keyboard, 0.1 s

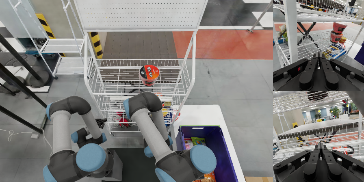R 70 1064 477, -4 7 100, 99 17 3, 1. L -292 1245 502, 70 33 64, 71 -19 -68, 1. Camera 1817, -1 84 54, 100 1 0

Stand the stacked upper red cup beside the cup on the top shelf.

R> f3 x1 L> d1 f5 w1 x1
